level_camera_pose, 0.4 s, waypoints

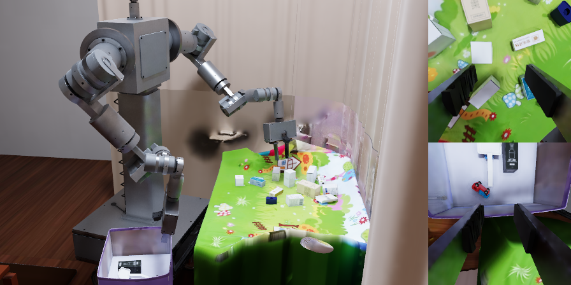R -173 833 1333, -21 96 18, -5 -20 98, 34. L 320 772 1920, 9 97 -21, -84 -4 -54, 55. Camera 923, 0 34 94, 100 0 0
R457708583479596518495480598034 L580693730509597479416496446055

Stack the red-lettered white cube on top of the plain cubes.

R457708583479596518495481598034 L575689730509597479416496446055
